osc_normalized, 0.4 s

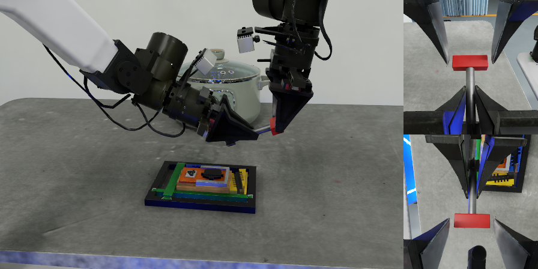R 257 -108 162, 0 15 -99, 100 0 0, 56. L 258 -65 136, 0 -92 -39, -100 0 -1, 11. Camera -338 -46 368, 93 9 -37, 10 -99 0

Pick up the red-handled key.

[0.001, -0.011, 0.039, 0.000, 0.000, 0.000, -0.27, 0.001, 0.004, -0.009, 0.006, 0.006, 0.001, 0.98]
